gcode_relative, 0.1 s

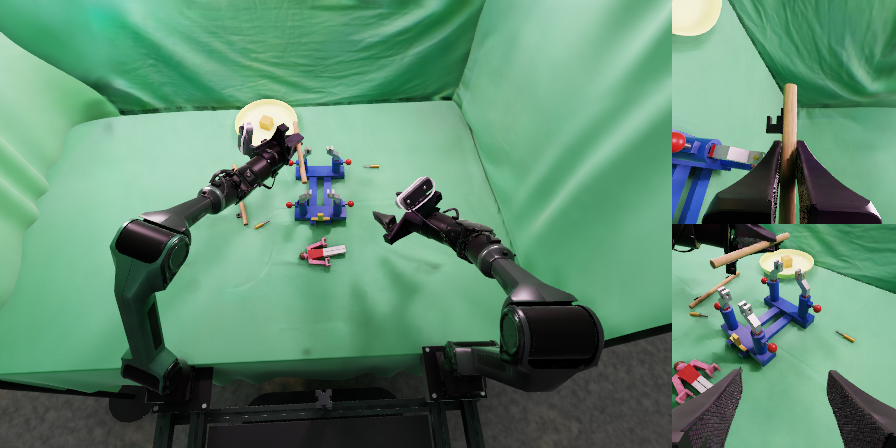R 325 -180 151, 65 57 -51, 66 -75 0, 69. L 520 32 150, 72 -65 -26, 11 -27 96, 12. Camera -89 -36 883, 45 -2 -89, -3 -100 1

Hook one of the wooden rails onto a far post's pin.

T1 G91 G1 X0.0 Y0.0 Z0.0 A0.0 B0.0 C0.0 S69.3
T2 G91 G1 X-7.7 Y-3.5 Z-0.3 A-4.1 B-1.1 C-1.6 S0.5
